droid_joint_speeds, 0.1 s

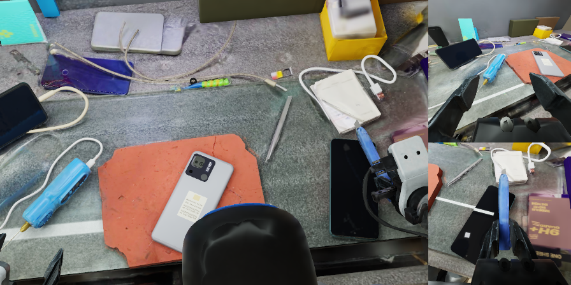R joints 2 -46 -41 -43 54 91 16, 234 -256 46, 66 17 -73, 24 -97 0, 15. L joints 17 20 75 -40 -20 47 -84, 165 282 97, 89 -37 -27, -38 -93 1, 82. Camera -68 46 882, 42 -5 -90, -11 -99 0

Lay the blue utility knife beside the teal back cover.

[0.08, 0.74, 0.27, 0.01, -0.69, -0.17, -0.37, 1.00, 0.00, 0.00, 0.00, 0.00, 0.00, 0.00, 0.00, 0.00]
